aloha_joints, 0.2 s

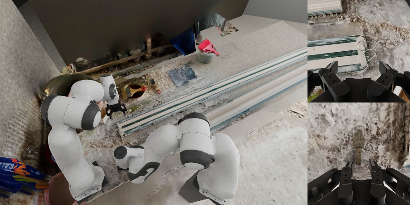R joints 20 24 11 -132 -10 154 22, 64 145 29, 0 -2 -100, 39 -92 1, 32. L joints 6 14 34 -133 -23 119 122, 397 250 108, -42 -14 -90, -33 94 0, 85. Camera -185 -21 1215, 54 1 -84, 2 -100 0
[0.098, 0.246, 0.598, -2.324, -0.409, 2.075, 2.126, 1.00, 0.341, 0.420, 0.185, -2.299, -0.171, 2.694, 0.377, 0.37]

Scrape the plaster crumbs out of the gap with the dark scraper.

[0.098, 0.246, 0.598, -2.324, -0.409, 2.076, 2.126, 1.00, 0.349, 0.452, 0.177, -2.272, -0.178, 2.704, 0.388, 0.37]
